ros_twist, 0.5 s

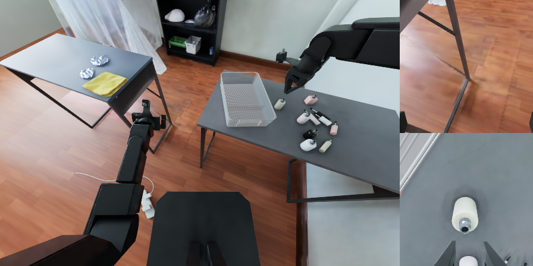R 616 -325 94, 1 0 -100, 64 -77 1, 21. L 610 259 -72, 85 7 -52, 1 -99 -13, 99. Base. Camera 218 25 439, 50 0 -87, 0 -100 1

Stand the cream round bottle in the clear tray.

right_twist: {linear: {x: 0.008, y: 0.002, z: -0.020}, angular: {x: 0.01, y: 0.01, z: 0.01}}
right_gripper: {position: 0.056}
left_twist: {linear: {x: 0.000, y: 0.000, z: 0.000}, angular: {x: 0.00, y: 0.00, z: 0.00}}
left_gripper: {position: 0.099}
cmd_vel: {linear: {x: 0.000, y: 0.000}, angular: {z: 0.000}}
